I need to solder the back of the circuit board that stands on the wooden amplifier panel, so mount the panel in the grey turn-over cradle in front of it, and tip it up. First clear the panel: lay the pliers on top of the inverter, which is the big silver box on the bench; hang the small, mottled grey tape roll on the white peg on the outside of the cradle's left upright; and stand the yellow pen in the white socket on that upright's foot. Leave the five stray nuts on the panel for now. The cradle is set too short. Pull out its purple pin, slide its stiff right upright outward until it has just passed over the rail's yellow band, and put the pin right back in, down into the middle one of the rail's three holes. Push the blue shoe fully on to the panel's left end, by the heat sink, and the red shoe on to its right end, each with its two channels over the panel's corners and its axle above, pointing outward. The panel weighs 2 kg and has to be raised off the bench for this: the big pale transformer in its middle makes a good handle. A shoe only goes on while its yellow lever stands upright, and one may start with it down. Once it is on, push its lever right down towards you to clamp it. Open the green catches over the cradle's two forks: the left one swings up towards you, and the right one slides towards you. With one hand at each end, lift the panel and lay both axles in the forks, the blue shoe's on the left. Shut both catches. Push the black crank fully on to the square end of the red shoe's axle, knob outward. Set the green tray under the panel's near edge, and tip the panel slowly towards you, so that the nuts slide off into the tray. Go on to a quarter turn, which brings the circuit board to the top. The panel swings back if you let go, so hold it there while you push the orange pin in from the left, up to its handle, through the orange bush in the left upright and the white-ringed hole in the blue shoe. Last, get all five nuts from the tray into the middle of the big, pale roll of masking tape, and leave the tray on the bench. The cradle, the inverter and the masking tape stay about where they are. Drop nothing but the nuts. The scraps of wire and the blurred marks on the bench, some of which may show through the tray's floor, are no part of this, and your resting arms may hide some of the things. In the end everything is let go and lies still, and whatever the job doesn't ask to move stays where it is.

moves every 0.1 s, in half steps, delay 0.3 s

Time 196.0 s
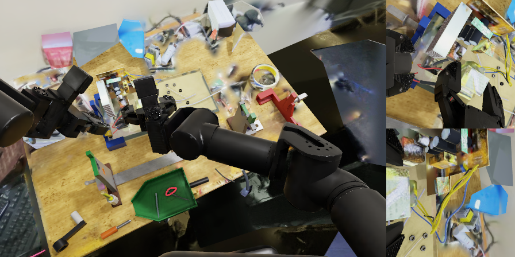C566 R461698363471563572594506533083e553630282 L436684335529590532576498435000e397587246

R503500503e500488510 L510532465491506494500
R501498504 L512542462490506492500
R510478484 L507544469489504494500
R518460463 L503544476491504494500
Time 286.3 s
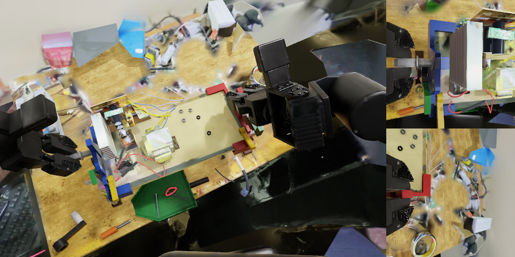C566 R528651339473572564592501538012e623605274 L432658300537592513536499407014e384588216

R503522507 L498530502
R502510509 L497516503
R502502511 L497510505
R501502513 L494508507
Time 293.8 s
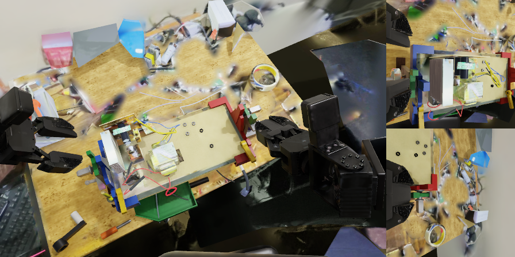C566 R540648319470563572593502537000e640588252 L433656307552583520538499407050e384589213

L480528449486488517500
L482528449488490518500
L484528450490492518495
L479534444488490520500
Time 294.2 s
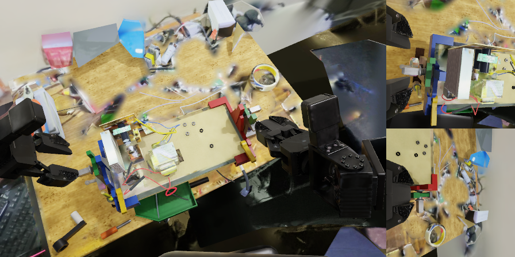C566 R540648319470563572593502537000e640588252 L430661298540591515545495411045e384588212

L480536440486490517500
L480538442488490518495
L480540440488488520500
L483542437488488520500
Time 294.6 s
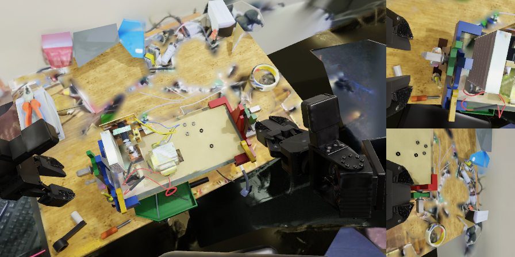C566 R540648319470563572593502537000e640588252 L425667287526596509553494415040e383588210

L486546442488490518500
L488544450490490516500
L490536459491492514500
L495528468492494510500e502500519
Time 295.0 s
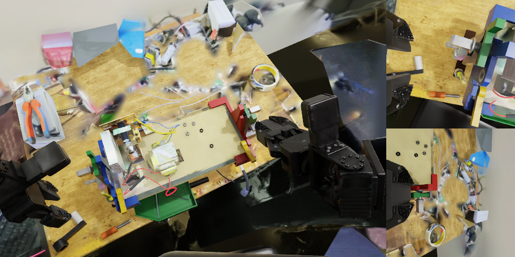C566 R540648319470563572593502537000e640588252 L421675276511599503561496421036e384589211

L498518483497496505500e501492513
L494514489497496505500
L494516489496496507500
L497516485496496507500
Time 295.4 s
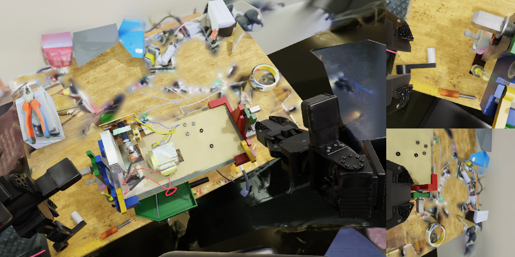C566 R540648319470563572593502537000e640588252 L419683268502600498566497425036e384591214

L499514487497496505500
L498512489
L498510491498498502500e500490508
L495510493497498503500e502488511
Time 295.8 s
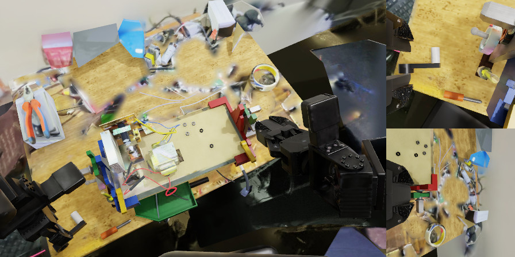C566 R540648319470563572593502537000e640588252 L418685266497600496568500426036e385592216

L495508495497498505500
L497508493
L499506494
hold
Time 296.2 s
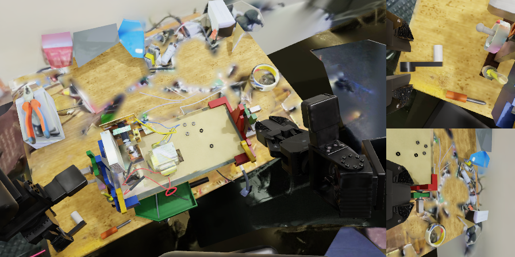C566 R540648319470563572593502537000e640588252 L417688265494600494569500428036e385591218

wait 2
R496498501503492503514 L499522496
R494496501509482504508 L499544496502498500500
R494498499511474504514 L498560489
R490502498513470507510 L498564489
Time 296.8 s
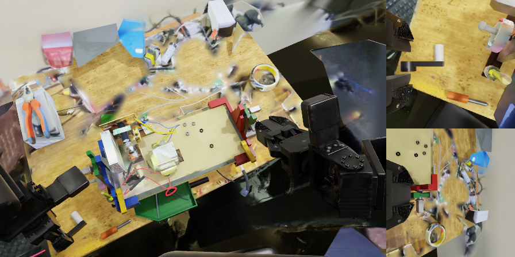C566 R539648319469563572592502539001e640587252 L417689264493600494569500428036e385592219

R491500502515472507517 L496562489e505508513
R494504501515472505513 L498558489e505506515
R491500502517472506518 L495532495500498502464
R491502502517474508513 L498510498500498502464
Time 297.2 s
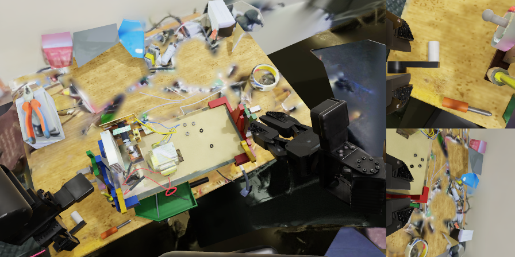C566 R536646319451553569582502557015e642579247 L416701263494600495570501428036e386595219

R489500502519474508519 L502500500500500500474
R491502504519474508514 L500498500500500500490
R489500504519474508519 L500498500500500500490
R489500506521476509513 L500498500500500500490
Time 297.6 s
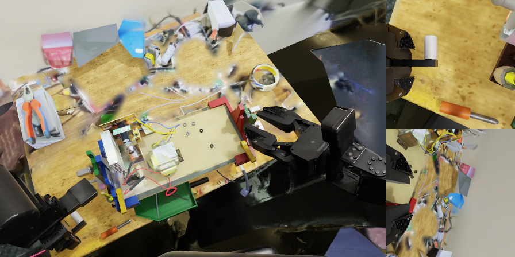C566 R532644319433540563567497574034e642576245 L416706262493600495570501429011e386596220

R487498505522476511517 Le500488508
R489500506522476511512 Le500488508
R492502507522480511508 L500468502
R492500507520482511500 L502440502
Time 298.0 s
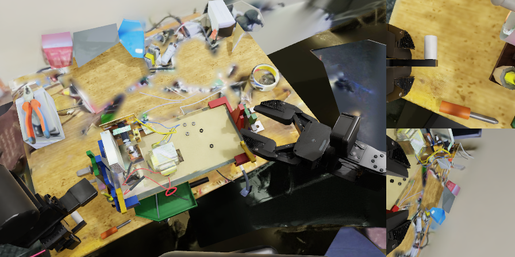C566 R528642319419525553552488585054e642581246 L416706262493600494570501429011e386596220

R495504505513488507500 L500444508
R496502507513490507500 L511446506501506494490
R495500503515488507500 L523438497500510490490
R495504505515488507500 L524430501502512490490
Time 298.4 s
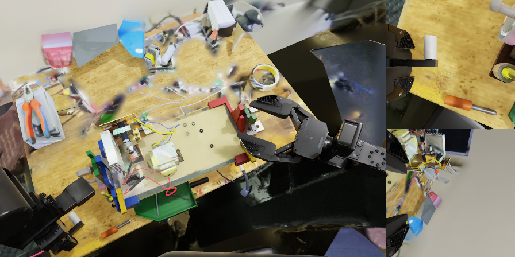C566 R525640319410511542539479589064e640591249 L416700262493600494570501429011e385592219

R497504503511492504500 L516450503503510495490e496468491
R499502506509494504500 L523454505504512493490e496468491
R497500503509494506500 L537448498501516486490
R497500505511494506500 L545442501503518484490
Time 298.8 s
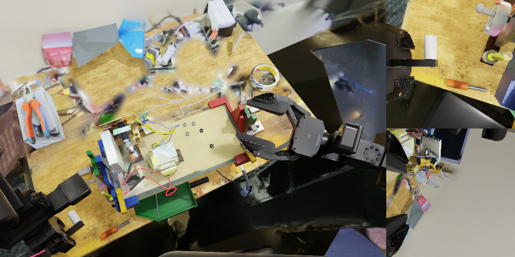C566 R524640319406502535533472590064e638598252 L421688261499600494565496424011e384588216

R499502504507494504500 L530460502502512490490
R501502504 L533464507504512491490
R501500504 L547458508503518486490
L556450508504520482490
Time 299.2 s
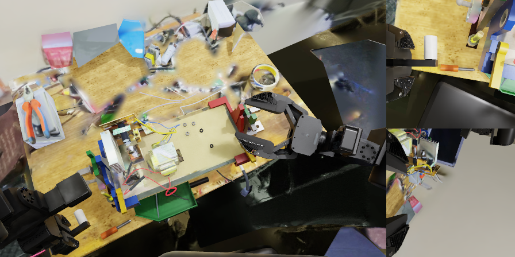C566 R523640319405496530529467590064e637602253 L428678260508599493557490418011e384583213

L531470509504512491490
L534474512506512491490
L554468514505516485490
L562462517506520483490
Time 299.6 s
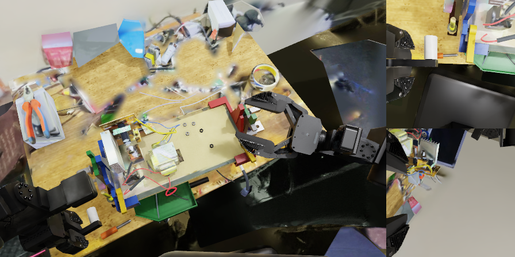C566 R523640319404495529529467590064e636603254 L437671261517598493546486412011e383581212

L561466519506520483490e503478515
L563470522508520483490e504478519
L561472521508518483490
L564476526508518483490
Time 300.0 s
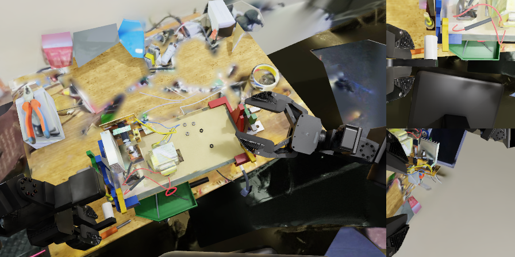C566 R523640320404495529529467590064e636603254 L448664263527596494534485407011e384579213

L565480530508518483490
L564482528508518483490
L537490516504510489490
L536492522504510489490
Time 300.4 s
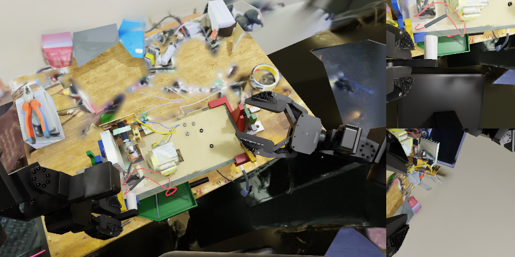C566 R523640320404495529529467590064e636603254 L461659269538592495519487403011e385576218

L551490531507514485490
L561488538510518484490
L538492523506510491490
L535494526506510491490
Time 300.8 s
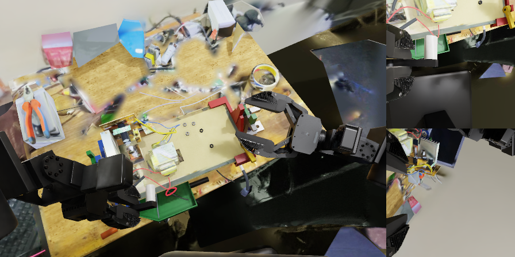C566 R523640320404495529529467590064e636603254 L471657274547588495508490401011e386576223

L547492539509514486490
L556492545510516484490
L535496528506508489490
L534496532506508489490
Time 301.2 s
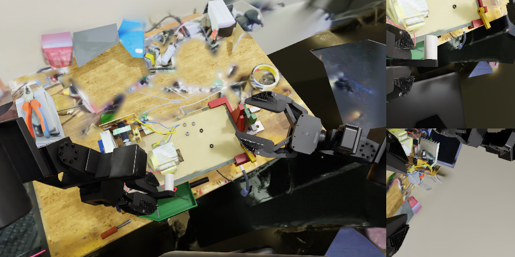C566 R523640320404495529529467590064e636603254 L481655280554584495498496400011e388576229

L543492546511512486490
L550492554512514484490
L532496533506510489490
L529496537508510490490
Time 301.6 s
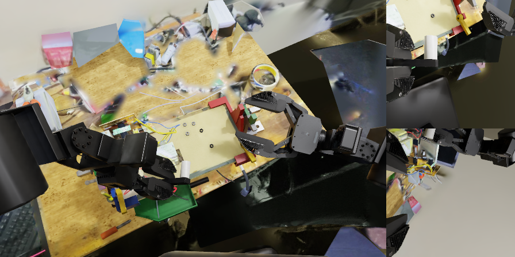C566 R523640320404495529529467590064e636603254 L490653288561579495489503401011e391578236

L536492553511512486490
L540492562514512485490
L528496541508508490490
L524496542508508490490
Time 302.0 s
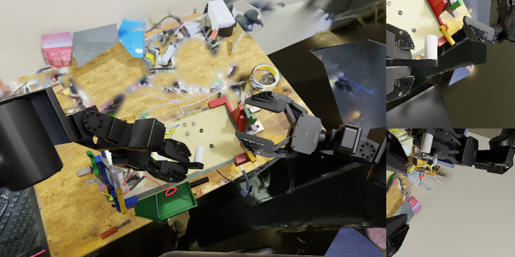C566 R523640320404495529529467590064e636603254 L497652297568573495481511402011e395581243

L527490555511510486490
L526492559511508486490
L522494548509506488490
L511496525506504493490
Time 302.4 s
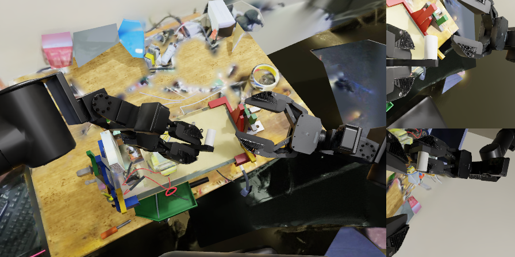C566 R523640320404495529529467590064e636603254 L503651307574567495475521405011e399585249

L508496520505504495490
L509494524505504495490
L509494526505502495490
L508496520505502495490
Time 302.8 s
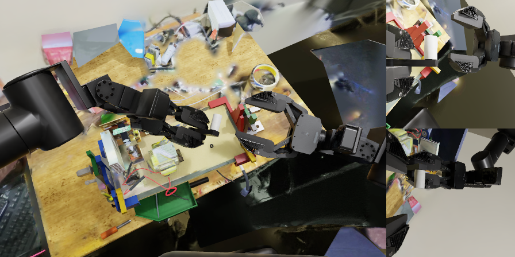C566 R523640320404495529529467590064e636603254 L507650315579562496473528408011e403588254

L507496516
L505496513502502498490
L505494513503502497490
L506496511
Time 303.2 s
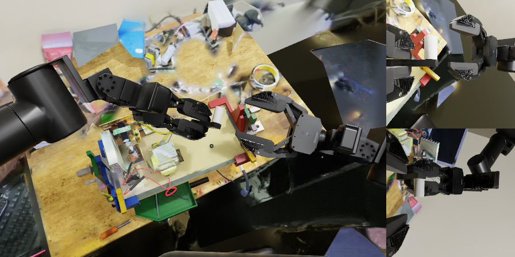C566 R523640320404495529529467590064e636603254 L508649319580559496472532409011e406590256

L506498511503502497490
L506496510
L503498507
L502498502
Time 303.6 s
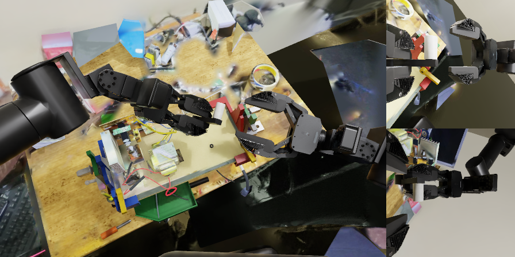C566 R523640320404495529529467590064e636603254 L509648321581558496472534410011e407591257

hold
hold
hold
hold
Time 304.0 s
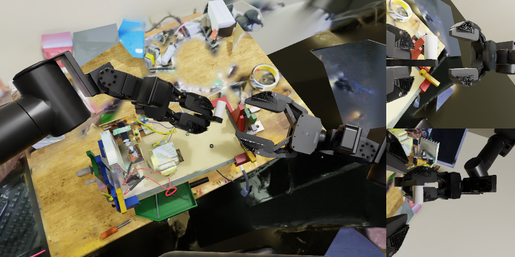C566 R523640320404495529529467590064e636604254 L510648322582557496471535411011e408592258

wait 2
R474498507
R448498513
R434492512502500498500
R434492512
R462492506502500500460
R488494499500500500460
R500498500500500500460
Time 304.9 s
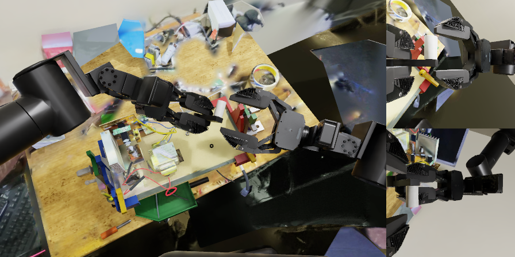C566 R513640322405496530529466589064e633608256 L510648322582557496471535411011e408592258

R500498500500500500460
R500500500500500500460
R500500500500500500460
L500500500500500500525
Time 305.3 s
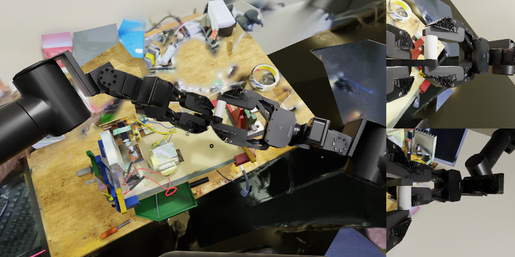C566 R510639323405496530529466589047e632609258 L510648322582557496471535411011e408592258

L500500500500500500525
L500500500500500500521
L500500500500500500509
hold
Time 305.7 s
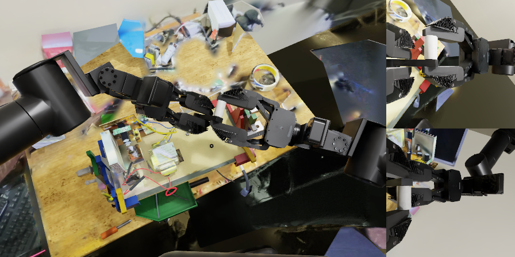C566 R510639323405496530529466589047e632609258 L510648322582557496471535411020e408592258

hold
hold
hold
L475482501
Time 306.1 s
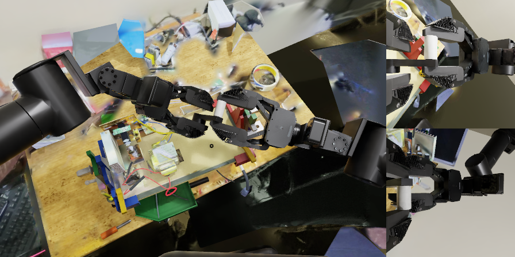C566 R510639323405496530529466589047e632609258 L510648322582557496471535411035e408591258

L451464502
L459470508
L467482483500496500500
L461490455496492501500
L456492456496490501500
R517490498496502499490 L468504448496490501500
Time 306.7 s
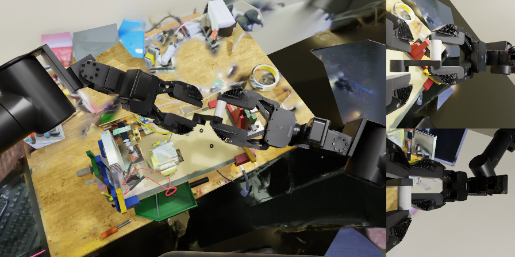C566 R510639323405496530529466589047e632609258 L503643322582557496472535411035e404589254

R535480497493506496490 L474516439496490501500
R542476497493508494490 L476522431494490501500
R524484495495504497490 L485514458496492501500
R533484497493506496490 L480516459496492501500
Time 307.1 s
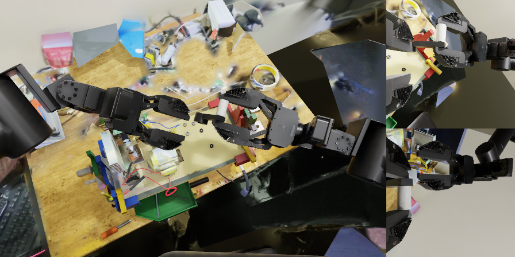C566 R513638323405497531530468590047e633607257 L496643312582558500478532408035e396587244

R553478499487512493490 L472520449496490501500
R564472499486514491490 L464528439493488503500
R536482494491506494490 L477516462496492501500
R535492499491508496490 L475518464496492501500
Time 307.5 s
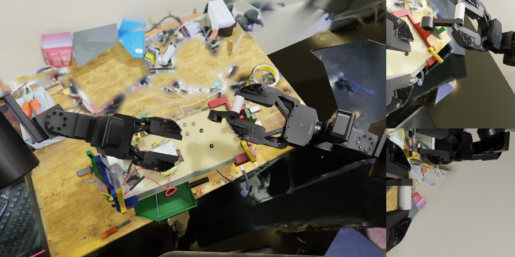C566 R521634323407502537535472589047e638596253 L491646302581558504484529406035e390587233

R549494509487514495490 L465524456496488501500
R561494511486516491490 L457532446494486501500
R536498504491510494490 L473520465496492501500
R532506505491510496490 L472520469496492501500
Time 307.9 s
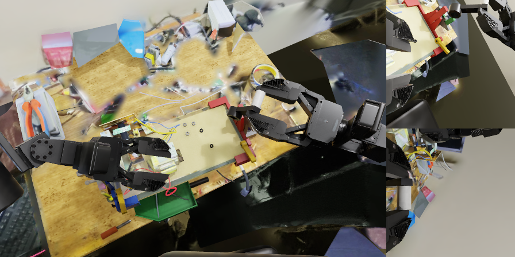C566 R531630324411510544541478588047e641583247 L486650293581559508490526404035e386588222

R542512513485514495490 L459526461496488499500
R551514519483516492490 L451534453494486499500
R529508508491510494490e495466497 L470520469496492499500
R524510511493510494490e496474501 L469520473496492499500
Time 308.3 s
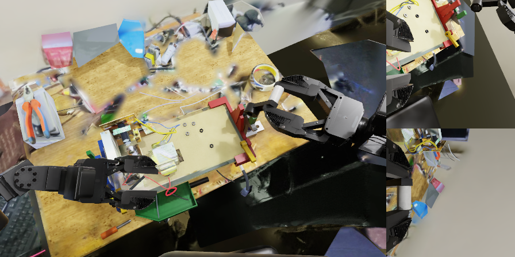C566 R540630327416517551549484586047e642573243 L479655285580559512497523403035e384588210

R531520517489514496490 L458526466494488501500
R538524523487518493490 L446536458492486500500
R522514513491510496490 L469522473496492499500
R515516514491510496490 L464526476496490499496
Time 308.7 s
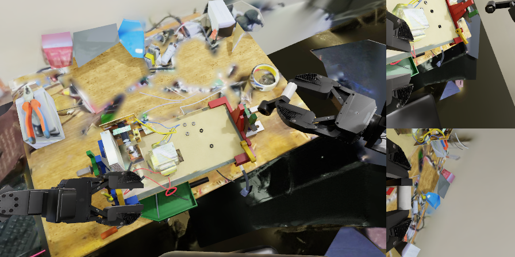C566 R548632331422525557556488582047e641567242 L471659279579559516504521402035e383588199

R522526521489516496490 L455530472496488499500
R526530524487520495490 L442540467492484500500
R514518513493512496490 L466524478496490499500
R508518512493510496490 L463526480496490499500
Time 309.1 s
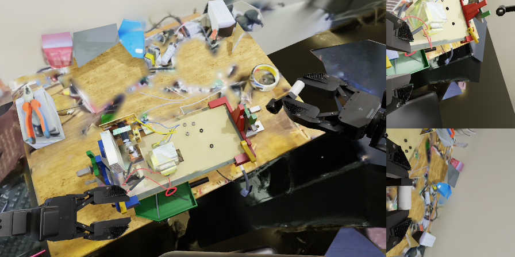C566 R553637335429532563564493576047e641565241 L462665273578559520512518402033e384588190

R510528521489516496490 L452532475494488499500
R511532523489518496490 L441542471492484498500
R504518511494510499490 L465526480496490499500
R500518510494512499490 L465530480496488499500
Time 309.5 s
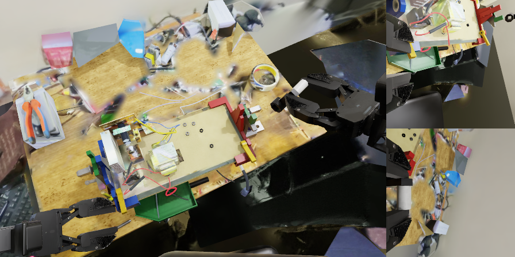C566 R557642339438539568573496568047e641566242 L454670268577559525520515403032e385588183

R502526517491518496490 L456536478494486499500
R496528518489518496490 L441548469490482498500
R496514511494510499490 L465528482496488499500
R490508508494512499490 L469534481494488499500
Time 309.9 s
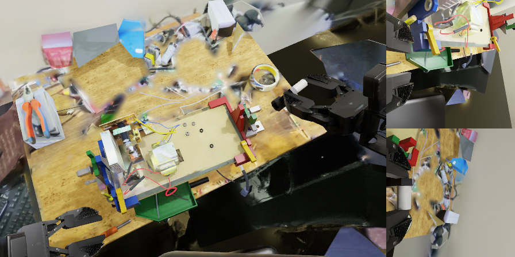C566 R559647343447545572580498560047e641570244 L445676264575559529528512405032e387587179

R492514510493518496490 L467538483495486497500
R484512507495514497490 L462546477493484496500
R488510508494510499490 L471536482495488497500
R493504505496506499490 L483522486496492499500e503508497
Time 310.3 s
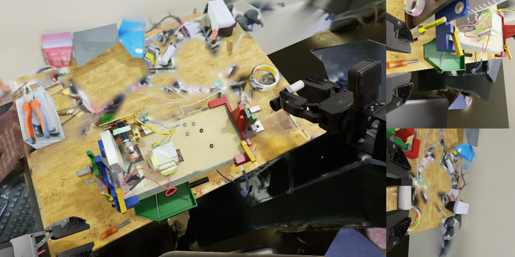C566 R559651345457551575587500550047e641575246 L437683261573559535538508408032e387587178

R495500505498506498490 L490518490497492497500e503508497
R493502503498508500490 L491518494498492498500
R490502500498506500490 L489520494498494500500
R494502501 L493516494498494500500
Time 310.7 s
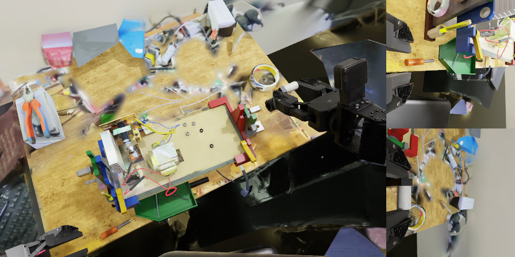C566 R557653346464554576590500543047e641581249 L432690257571559538545504411032e387589179

R494500501500504500490 L493514494498494498500
R496502501 L495512493
R494502501498502500490 L495512493496496499500
R496502501498504500490 L495512495496494499500
